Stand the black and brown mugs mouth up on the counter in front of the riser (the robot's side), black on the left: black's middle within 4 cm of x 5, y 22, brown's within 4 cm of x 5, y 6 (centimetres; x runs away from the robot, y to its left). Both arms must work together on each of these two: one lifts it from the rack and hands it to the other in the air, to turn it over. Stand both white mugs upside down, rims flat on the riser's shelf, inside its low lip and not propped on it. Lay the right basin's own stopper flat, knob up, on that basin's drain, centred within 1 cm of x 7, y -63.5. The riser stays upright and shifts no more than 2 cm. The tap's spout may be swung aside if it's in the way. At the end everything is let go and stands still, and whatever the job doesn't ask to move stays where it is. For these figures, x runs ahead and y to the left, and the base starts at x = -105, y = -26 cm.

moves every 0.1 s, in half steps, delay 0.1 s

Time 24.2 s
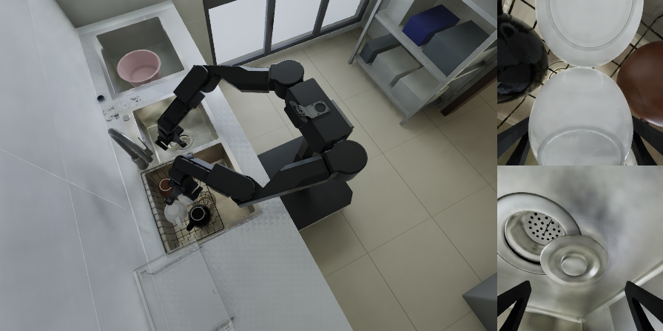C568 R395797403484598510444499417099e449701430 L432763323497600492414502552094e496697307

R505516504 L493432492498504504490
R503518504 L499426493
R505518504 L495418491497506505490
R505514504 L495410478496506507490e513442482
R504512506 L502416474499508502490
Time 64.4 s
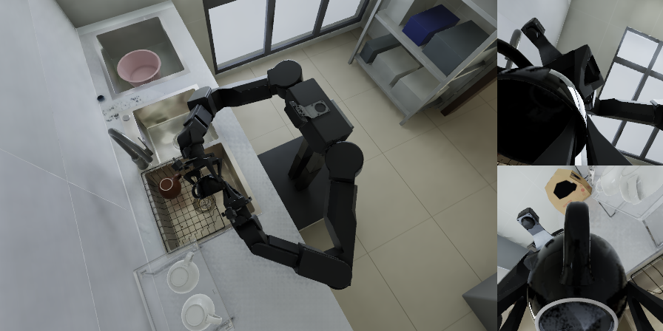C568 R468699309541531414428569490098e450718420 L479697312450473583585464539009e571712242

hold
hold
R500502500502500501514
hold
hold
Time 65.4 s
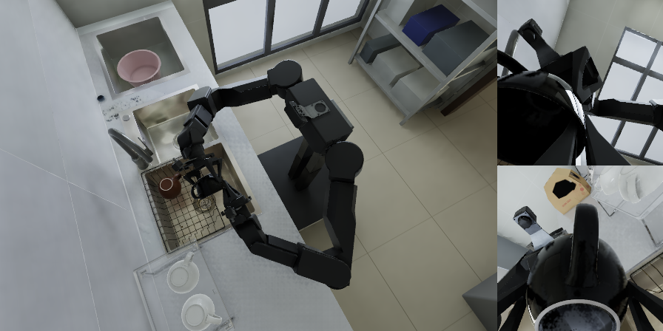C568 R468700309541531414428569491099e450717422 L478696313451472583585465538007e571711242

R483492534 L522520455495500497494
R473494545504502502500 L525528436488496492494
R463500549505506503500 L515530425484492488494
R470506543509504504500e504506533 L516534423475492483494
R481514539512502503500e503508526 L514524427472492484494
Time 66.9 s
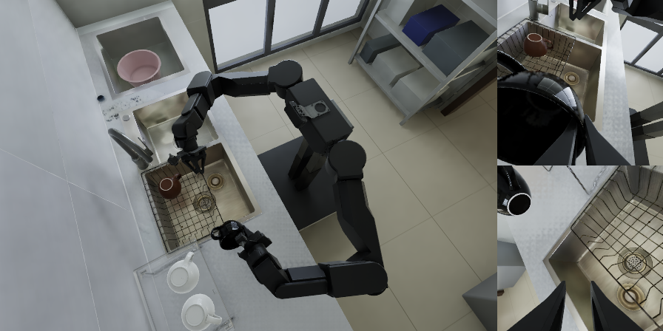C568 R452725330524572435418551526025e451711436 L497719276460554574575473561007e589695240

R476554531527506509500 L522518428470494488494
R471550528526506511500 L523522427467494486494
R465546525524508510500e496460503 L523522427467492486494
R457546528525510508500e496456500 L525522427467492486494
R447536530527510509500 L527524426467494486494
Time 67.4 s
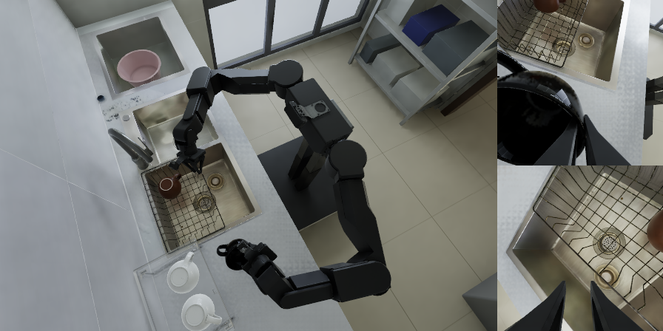C568 R446737337514587452415536539025e450705436 L502726261468578554572483567007e590692241

R441532525527508509500 L526522428469494487494
R439528519527508509500 L526524428468492484494e505470503
R437522516525510508500e496450471 L528524429468494484494e505466504
R440518508522508509500e495444464 L530522426465494485494
R436516513524508510500 L529526427468492484494
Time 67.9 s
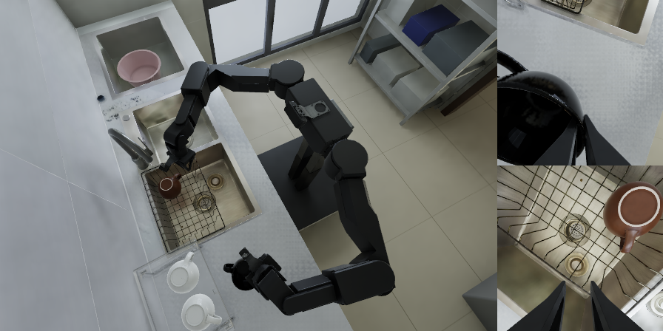C568 R432743343504596473416518551025e449696432 L508732247480594527571495571007e590687241

R440522513523508507500 L530526430469494485494
R447530512523506507500 L528522434469494485494e503478504
R466520506513504504500e502466470 L519512456482494491494e503472504
R477514502507504504500e502462474 L518512464486496493494
R477508506509504504500 L516520463484496492494
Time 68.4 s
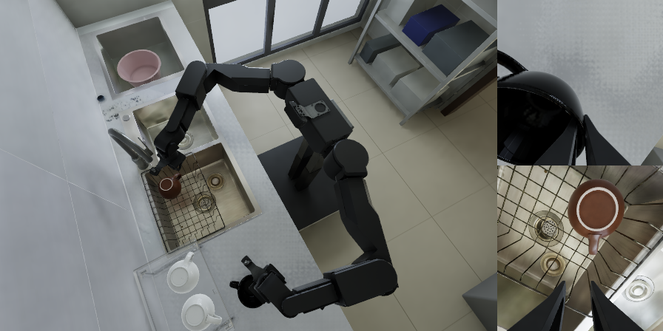C568 R421748346498599487417505556025e449689425 L513738235490599505570504571007e590684241

R481516502508502502500 L517524466486494493494
R491516500 L511520477492496494494
R494516499504502500500e503482481 L512520486495496496494e498480504
R494518499e503478479 L510520485495496497494e496476504
R493510501505500503500 L512512479491498496494
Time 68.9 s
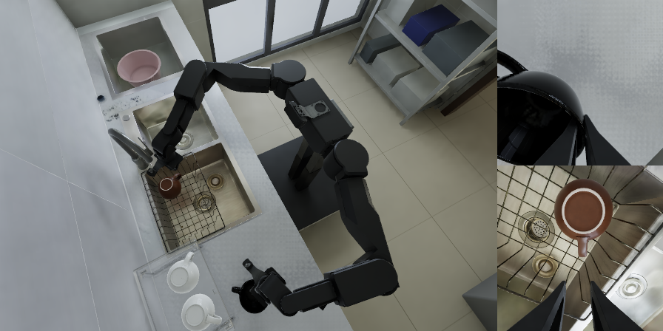C568 R418751347496600492418501557025e449685422 L515743230494600497570507571007e589683242

R495506497 L506512487
R496508498503500499500 L505512489497496496494
R499514497e502488483 L506516492
R500516496e503488481 L506520492e496490503
R500510500 L506520492e496488503
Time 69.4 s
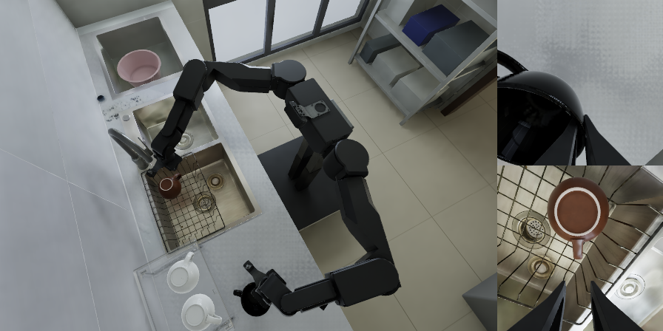C568 R417753347495600493418500557025e450682420 L515745230494600496570507571007e589681242

R499504497 L506506492
R502504496 L495496496
R502504496 L495496496
R502502496 L497498496
R502504496 L497498496
R502504496 L497498496
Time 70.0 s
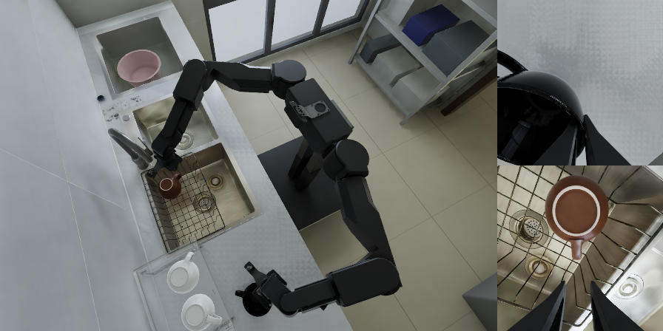C568 R417753347495600493418500558025e450682419 L516746229496600495569506572007e589680242

R502504496
R504504497
hold
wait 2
R503530499500502500500 L501512498
R505556498 L501522498
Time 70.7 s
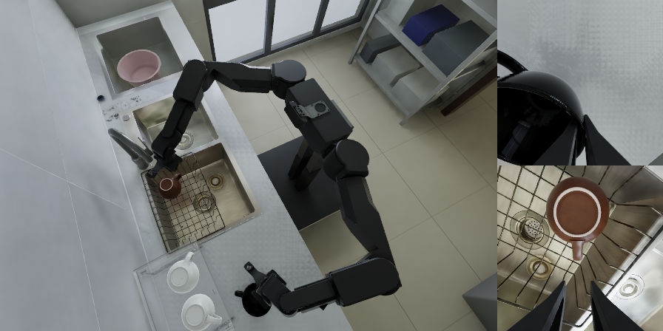C568 R416753346494599492419500558025e450683418 L516746228495600494569508572007e589680242

R510556503 L504522502
R509554504 L505524503
R497540501 L501520503
R496538500 L501520503
R501532503 L501514503
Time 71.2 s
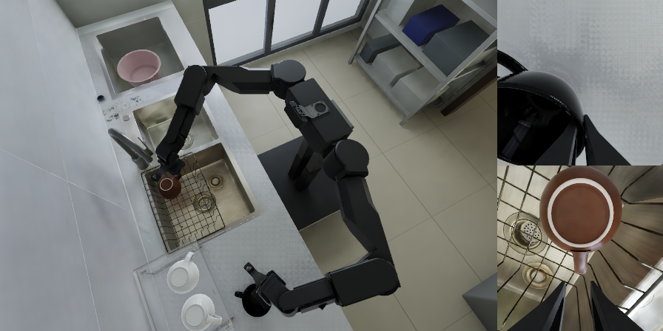C568 R417764345495600492419501559025e449687416 L516750228495600494569508572007e588681242

R503528504 L503512504
R499522502 L501512503
R499524502 L501512503
R500526504 L501512503
R500524504 L501512503
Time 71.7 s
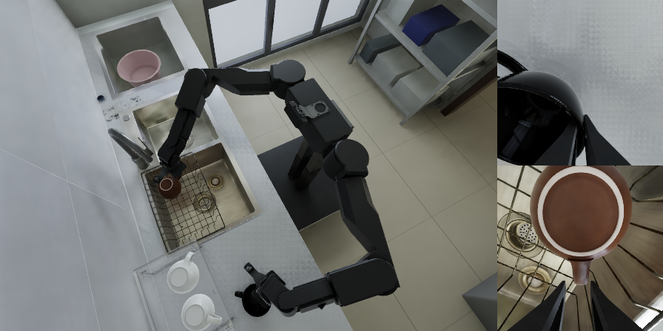C568 R418769346496600492419501558025e449690415 L516751228495600494569508572007e588682242

R498518504 L501510503
R499518502 L501510503
R500520500 L501510503
R501516503 L501510503
R501512503 L501508503
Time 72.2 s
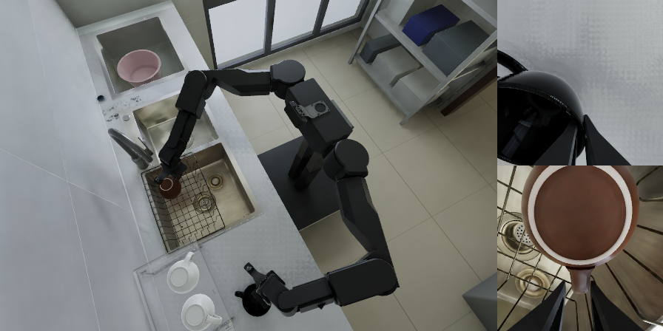C568 R418772346496600492419501559025e449692415 L516752228495600494569508572007e588682242

R498506504 L501506503
R498506504 L501506503
R498506504 L501506503
R499506502502500501474 L501506503500500500524
R501506503502502501474 L499502502500500500524
R502504501502500501485 L501502503500502500520
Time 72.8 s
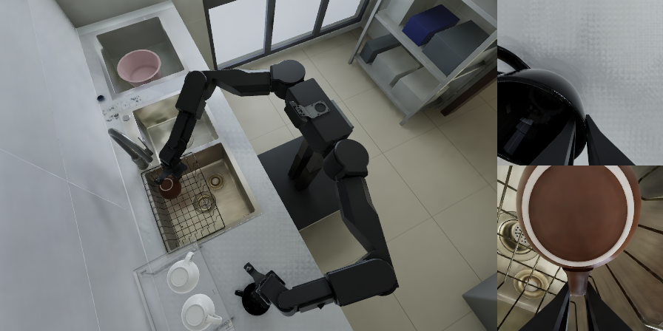C568 R417772346495600493419500559015e449692415 L516753228495600494569508572027e588683242

R502504501500500500485 L503504504
R502504501500500500485 L504504502
R502504501 L504504502
R502504501 L504504502
R502504501 L504504500
R501504503 L503504499
R501504503
R501504503
R501504503
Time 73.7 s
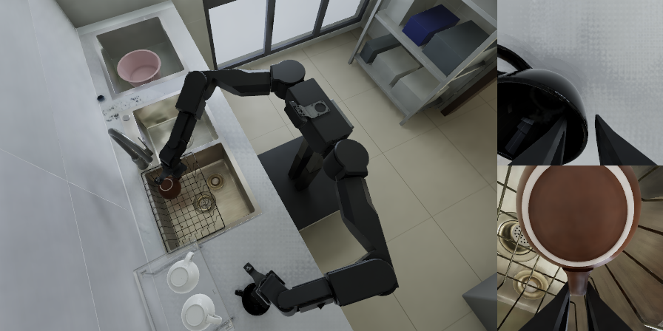C568 R417772346495600493419500559016e449692415 L516753228495600494569508572030e588682242

R501504503
R502504501
R502504501
R502504501
R502504501
R502504501
R502504501
R501504503
R498490499 L500478500
R497478496 L499454502
R494458495 L489434513508500506500
R490438493 L486432515513500511500
R489418490 L485446526519498511500
R488400483493500505490 L482452536526498515500
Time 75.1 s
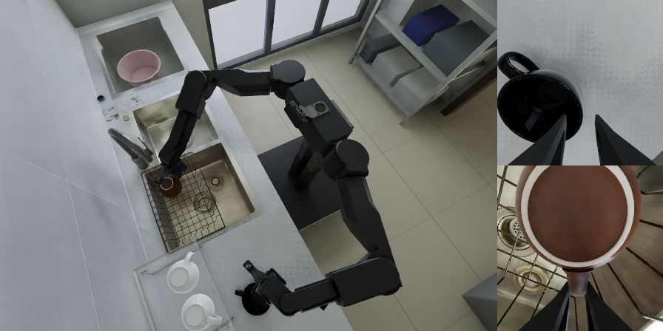C568 R419770347497600497419500559016e449690415 L514742233491600503569504572030e589679242

R495392478487498505490 L478458540530498517500
R503394479483496503490 L476462544533498519500e503484504
R520410483478494500490 L479464543533498519511e503486504
R529420481473494500490 L479464543532498516511
R547430476469490500490 L477466547534498517506
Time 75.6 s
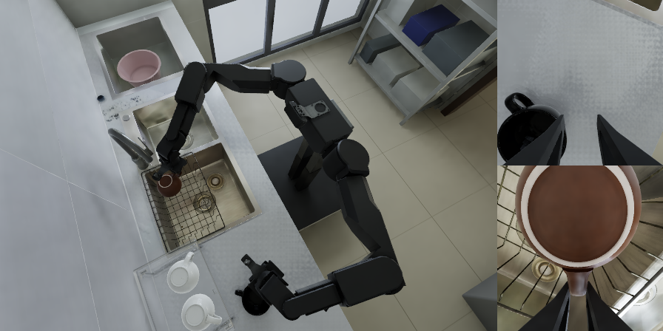C568 R423757344499599486417507556016e449685421 L508733246477592532569492572039e589677243

R558434473465488498490 L477466547534498517500
R567438473462486497490 L478466549536500518500
R568450475462486497490 L482472551536500518500
R572458480465486494490 L482470551536500518500
R574460481465486494490 L483468556536500518500
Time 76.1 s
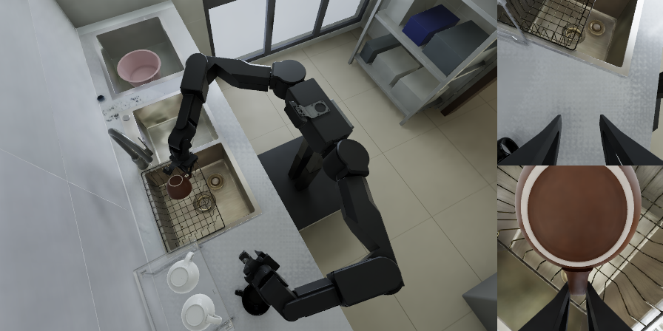C568 R438751340505591460413524544016e450687433 L501725258463573557570481569040e589679242

R572452475462486495490 L483470556536502518500
R569448478462486497490 L484468559539502517500
R561442476462486497490 L484468555537500516500
R557436475462486495490e505528531 L484466559536502518500
R546428469464488496490e505528522 L484466559536504518500
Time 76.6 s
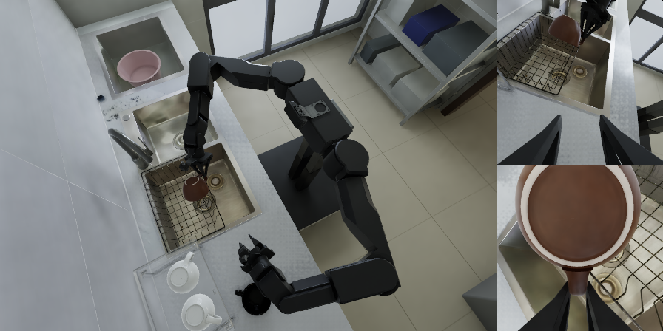C568 R455745334516576437412539525016e451695441 L496717271453545576574473561040e588682242

R541422467462488497490 L482468560537504516500
R532414467461488498490 L482466560537502516500
R528408469462488497490 L479464565536504518500
R527410469463488498490 L479466570536506518500
R528412467464488496490 L480472568532508516500
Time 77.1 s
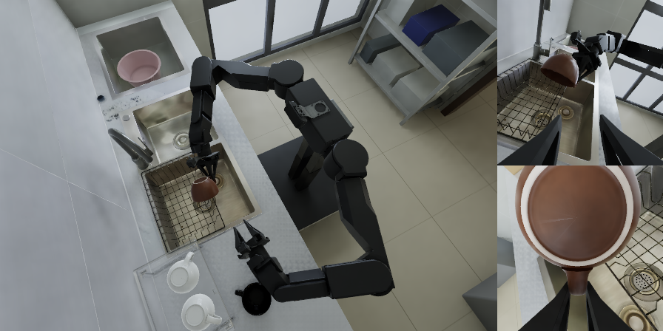C568 R465732327527553420412548503016e451701443 L491708283447509584578466553040e586687241

R518436478477494497490 L492486547518508509500
R514440476478494500490 L490484542516506508500e483526498
R519436476476492499490 L487476540522502511500e483528498
R517432475476492499490 L490482548523504511500
R511446483482494500490e498508490 L496488536513506506500
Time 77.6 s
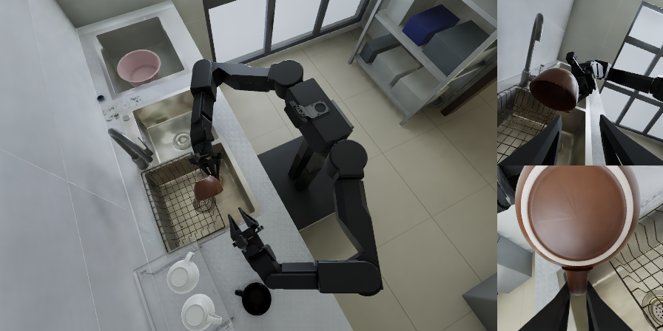C568 R470724323533539414414550489016e451704442 L487704292448488584582465546040e582692240

R503450486485496499490e499508493 L498486528511506505500
R503454486485498499490 L493482523513502506500
R503452484486498502490 L494488530511504505500
R505450485485496504490 L497492530509506504500
R504452487486496502490 L497490525509504504500
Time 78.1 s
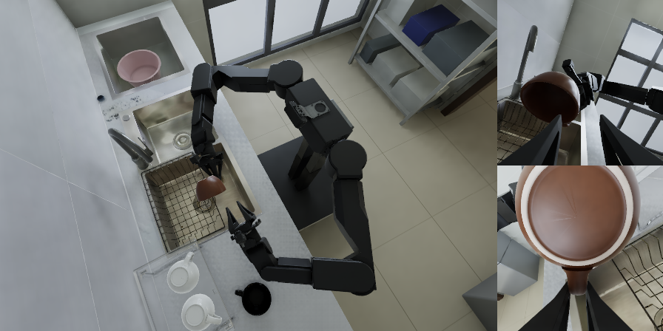C568 R472720321537531412416551483016e451707440 L486702295449478583583464542040e579695240

R502454487486498502490 L497492523506504505500
R502456487486498502490 L499492524506504505500
R503456490488498501490 L496490522507504504500
R500460491490498502490 L499494520504504502500
R496464494492500503490 L500494513
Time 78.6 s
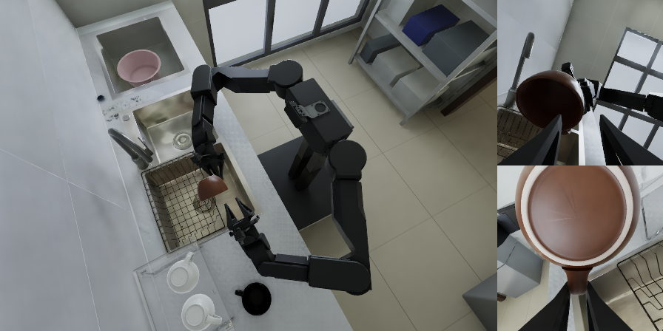C568 R473717319538527412416551479016e451708439 L485701298450473582585465540040e577696241

R496466494494500504490 L502496510
R496466494494500504490 L502496510
R498466495492498503490 L502496510
R498468495492498503490 L502496510
R495474496 L501498507
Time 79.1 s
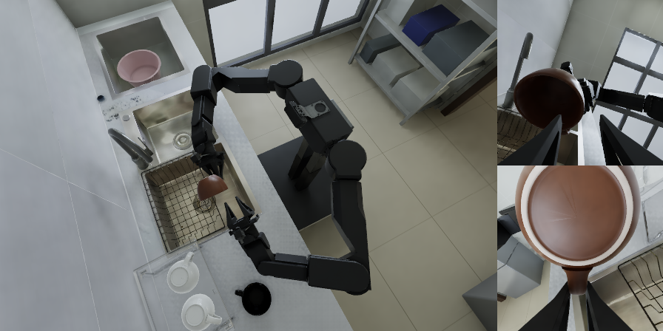C568 R473716319539525411417550478016e451708439 L485700298450473582585465540040e577696241

R496482498 L500498504
R498486499
R500490500
hold
hold
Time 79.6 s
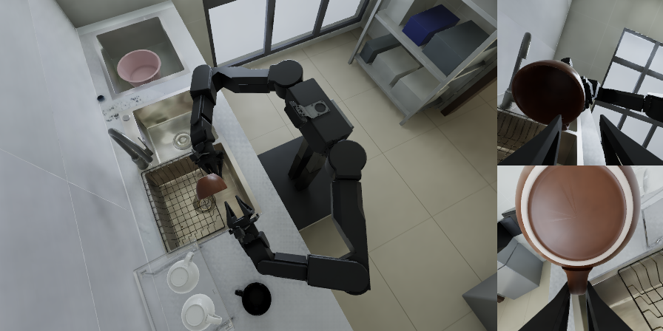C568 R473714318538524411416549477016e450707439 L485700299451472583585465539040e576696241

hold
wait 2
L489494522
L481488538
L485484548
L494486530
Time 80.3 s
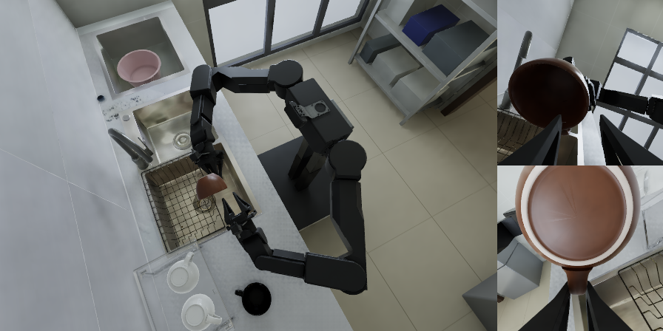C568 R473713318538524411416549477016e450707438 L482700304450473582584463539040e574697241

L495486520
L489488517
L492486521
L495488520
L496490513
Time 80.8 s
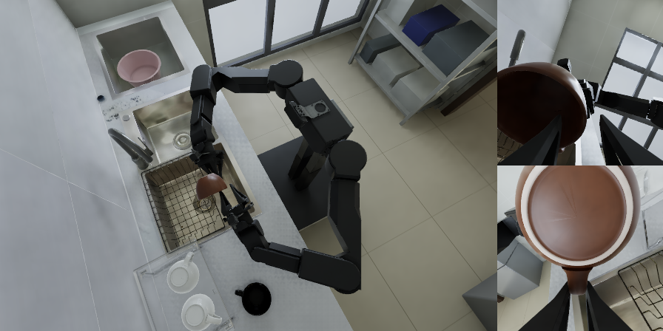C568 R473713318538524411416549477016e450707439 L480698309451472582585464539040e570696241

L495490511
L496490512
L495490511
L496490509
L497490505
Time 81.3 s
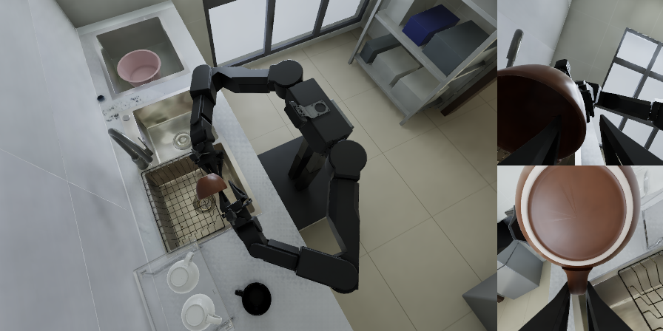C568 R473713318538524411416549477016e450707439 L479697312451473583585464539040e569696242

L499492502
L500494500499498502461
L500494500499498502461
L503494499499500502476
L501496498499500502494
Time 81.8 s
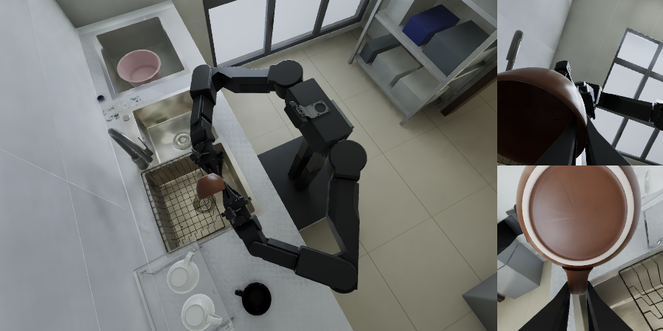C568 R473713318539524411416549477016e450707439 L478696312450472582585464539007e568696242

R498504499 L499500497500498500494
R498504499 L499500497500498500494
R498504499
R498504499
R498504499
R500504500
hold
R500504500
hold
R500504500
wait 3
R500502500502500501519
R500502500502500501519
R500502500500500500516
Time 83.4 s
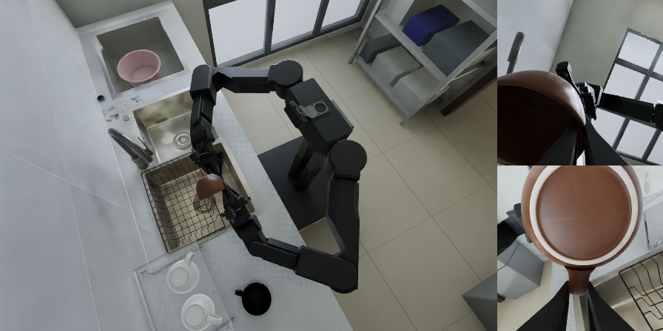C568 R473713318538524411416549477031e450707438 L478696313450472582584464540005e568696242

L497500496
L495500493
L495500493
L495500493
R493496519503502499500 L507510477498500499496
R482490536 L516518459495500497496
R476488548504504500500 L512528444487494494496
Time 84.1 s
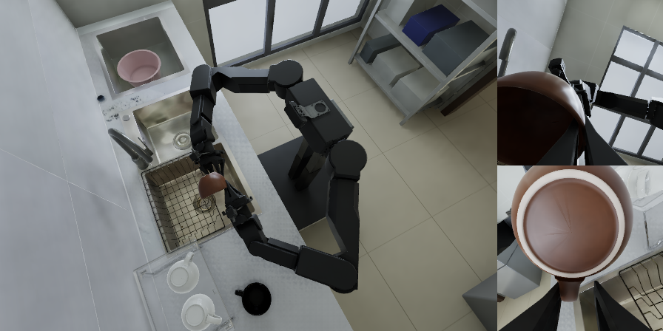C568 R473713320539525412416549477033e451706441 L481697312454474585586465536005e570695241

R467484553505508503500 L508532439481492488496
R478480549507508504500 L505528449475494488496
R488482547510508503500e513490546 L503522457471494486496
R490490548513510504500e514490545 L503524457469494485496
R490492547516512503500 L504524455469494485496
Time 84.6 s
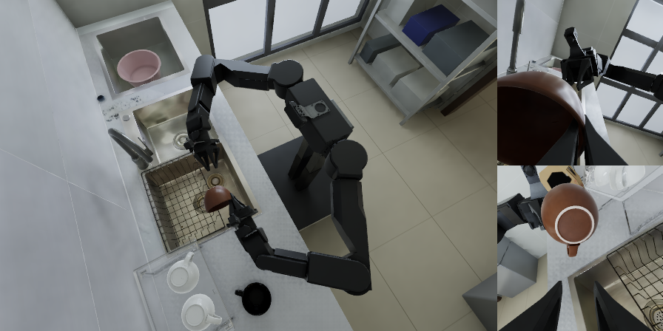C568 R466711331531534411414549489033e454702451 L484706303452502588582466546005e576690241

R494502548521512503540 L502524456469494485496
R493496546520512505540 L503522457469494485496
R495500547521512503540 L503522457470494483496
R495506547522512504533e514486531 L505522458469494485496e518492500
R495504547522512504522e513490529 L503522457469494485496e515494501
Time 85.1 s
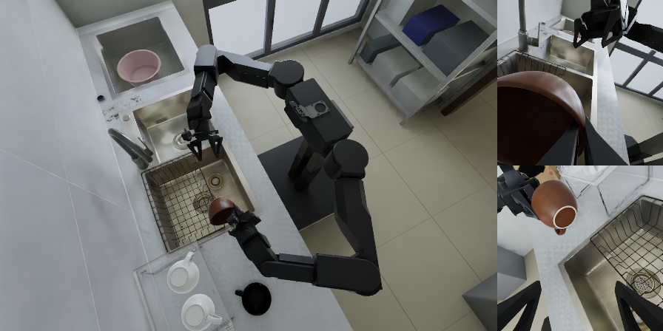C568 R462713342519553417413548511090e457696459 L486714296455536582577470556005e579685241

R497498543520514505509 L504522460471496486496
R493500546521514508500 L504526460469496485496
R493494546520512510500 L504524460469494487496
R490504547522514506500 L503528462467496486496
R490508547522514504500e510488516 L507526463468498484496
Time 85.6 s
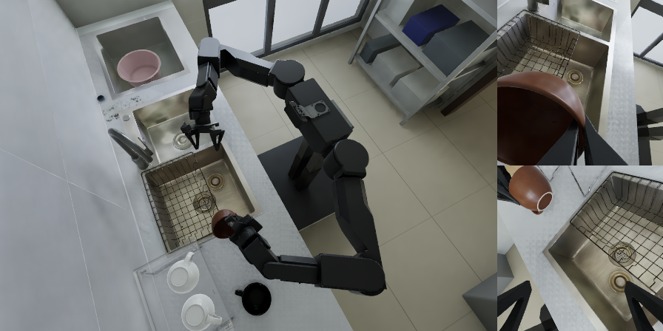C568 R459714352507568427415542531098e459691463 L489721288461563567573477564005e581682242

R490506547523514507500e509490513 L503526466467498486496
R492500543520514505500 L503526466467496486496
R492498543522512506500 L503528470466498483496
R487500545523514507500 L505528476466502483496
R490504544522514506500 L503526479468502484496e479496503
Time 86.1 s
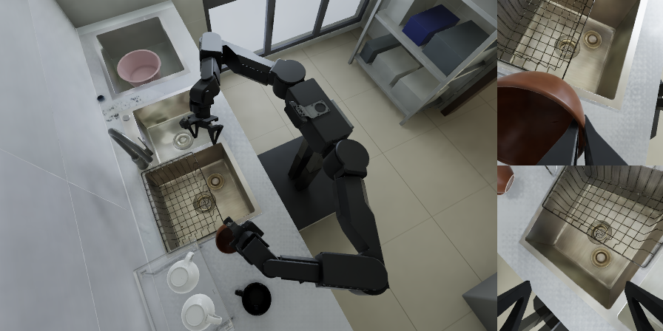C568 R456715363496583444419531550098e461687466 L492728278470585544569487571005e580678243

R490506547522514506500 L504526478466502483496e479496503
R490506548522514506500 L504528482469502485496
R489506546524514505500 L505532485468504484496
R489506546524514505500 L508530484466504483496
R490506544522514506500 L507526481466502483496
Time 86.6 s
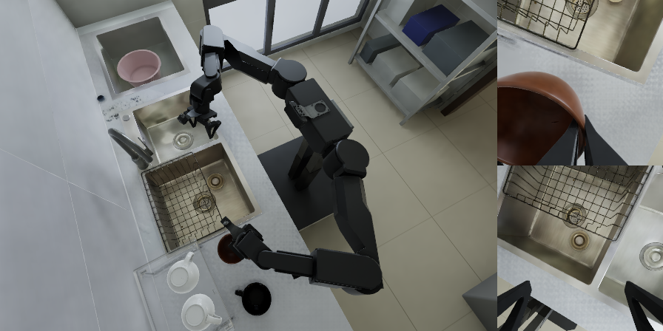C568 R452717373487592463426516565098e463679466 L494735269484597516567499574005e575676243

R492506539520512505500 L506530487472504484496
R495506533516510503500e516454503 L504530491478504487496e470474512
R497502525510508503500e518452504 L503526495484502492496e474470512
R497498523510506503500 L502520496487502494496
R497504519508504502500 L503520499491502496496
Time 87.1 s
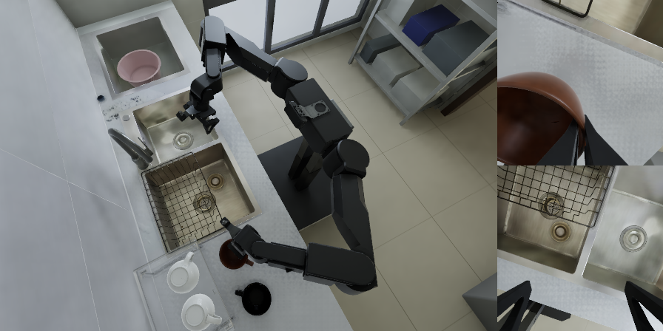C568 R450717380481595476431505572098e465671466 L495741266493600499568506573005e570672245

R501508516507504499500 L503520499491502496496
R498502513506504501500e513470502 L503522504494502495496
R500498509e515466501 L502520505495502496496
R498496513505502503500 L502522505
R499502511504502500500 L502524505e487498503
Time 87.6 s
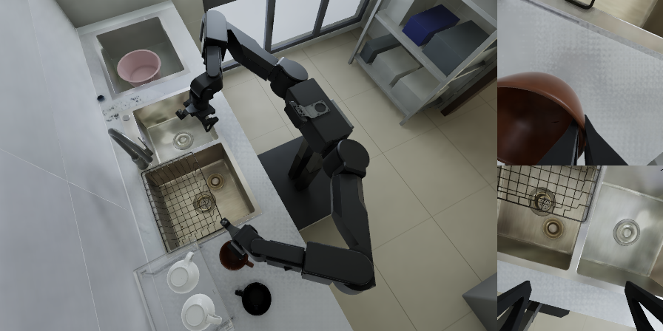C568 R450718383480596481434502575098e467666466 L495743265494600495568508573005e569672245

R499504511 L502522505e487498503
R499500506e509480500 L503514504
Re507480499 L498502504
R499496506 L498502504
R500500500 L498502504
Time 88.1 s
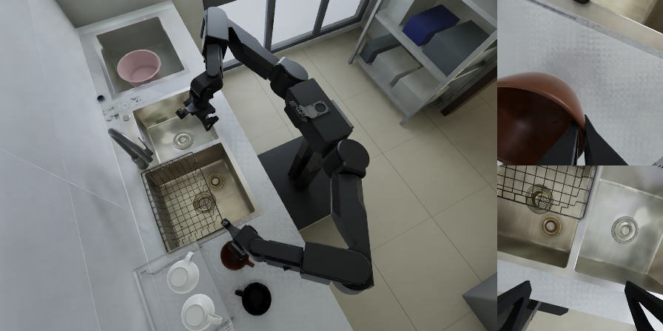C568 R450718384481597482434501575098e468664466 L495746265495600495568507573005e568672245

L497502505
hold
hold
hold
hold
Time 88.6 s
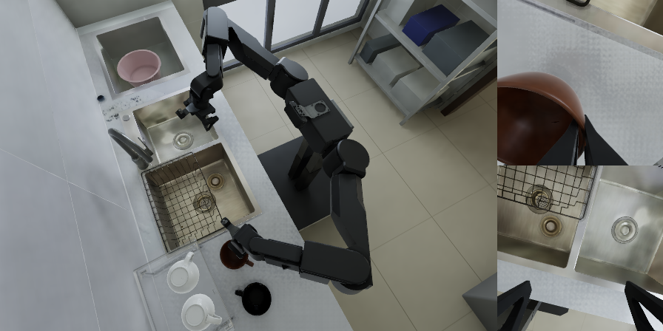C568 R450718384481597482434501575098e468664467 L495746266495600494568508573005e567672246

L503514499
L503522499
L504528502
L504524502
L504520502
L502518501
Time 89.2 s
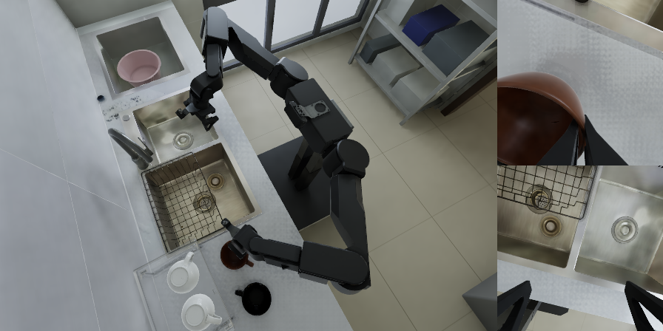C568 R450718384481597482434501575098e468664466 L495750265495600494568508573005e566674245

L502520501
L504518502
L504516502
L502514501
L502510501
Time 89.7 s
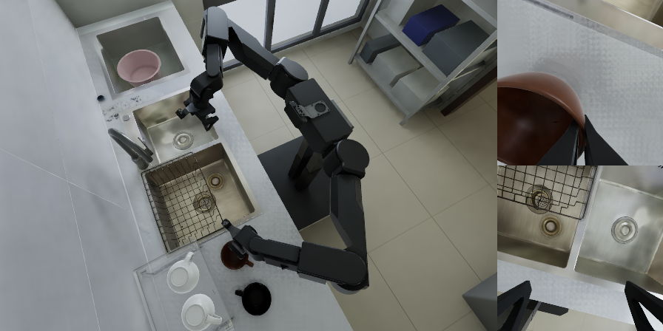C568 R450718384481597482434501575098e468663466 L495752265494600494568508572005e566675245

L502508501
L502506501501500498526
L502506501501500498526
L502506501501500498521
L502506501
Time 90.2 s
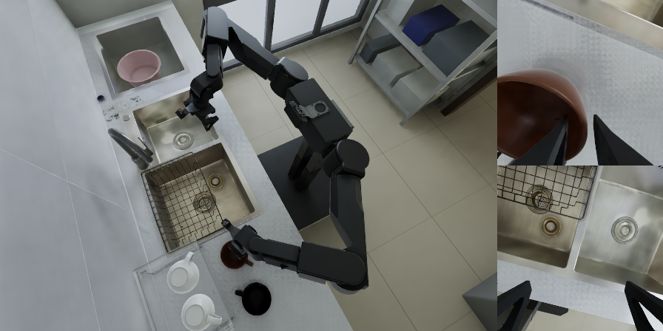C568 R450718384481597482434501575098e468663466 L495752265494600494569508572029e566675245

L502506501
L500504500
hold
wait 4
L500480500
L502460501
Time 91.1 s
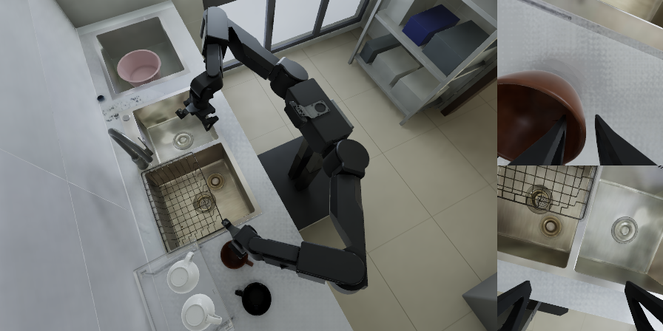C568 R450718384481597482434501575098e468663466 L495753266496600494569507572030e566674245

L509444504
L514436507
L537442520
L558450526
L569458532
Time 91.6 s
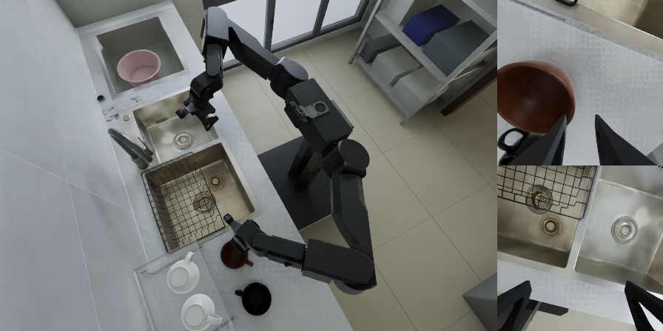C568 R450718384481597482434501575098e468663467 L501741269496600493569507572030e571671246

L564468533
L557478530
L538484518
L532484516501502503540
L531484513501500503540
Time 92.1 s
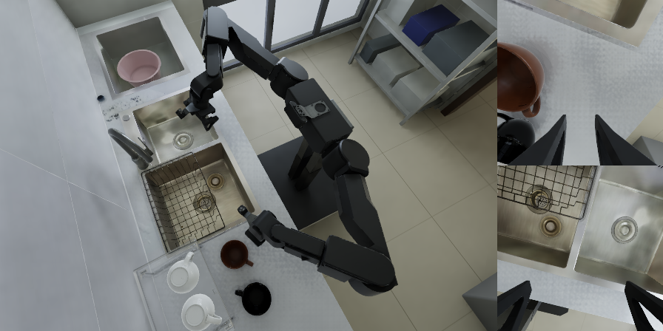C568 R450718384481597482434501575098e468663467 L511737275496600493570508571043e582669245

L531484513503500504540
L526488511503498504538e530490503
L521490508502498501526e524488505
L520492505500500500511
L519496507
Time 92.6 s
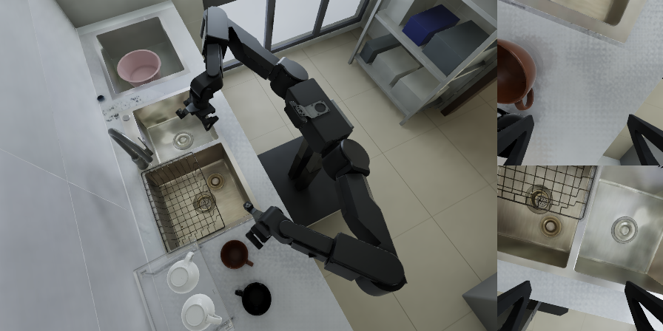C568 R450718384481597482434501575098e468663467 L515735277495600494570508571099e586668245

L522494506
L522492506
L518492504
L513494502
L509496500
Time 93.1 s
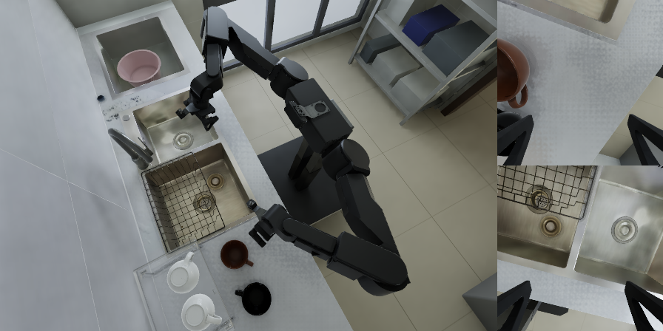C568 R450718384481597482434501575098e468663467 L518734278495600494570508571099e588669245

L507496499
L507496499
L505498498
L504500500
hold
